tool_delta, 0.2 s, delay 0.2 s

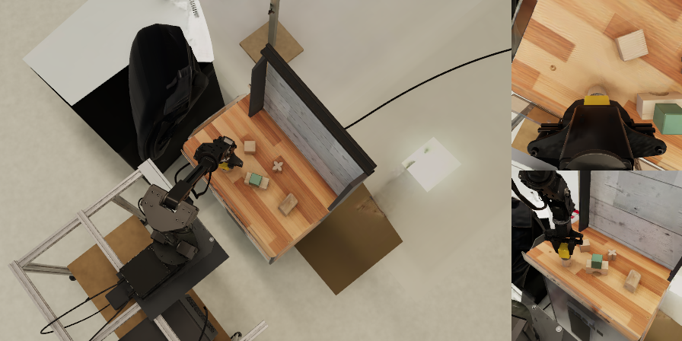R -79 1371 325, 1 100 2, 94 0 -34, 28. Camera 1432, 0 98 21, 100 0 0

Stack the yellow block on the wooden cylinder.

R500500506500500500489
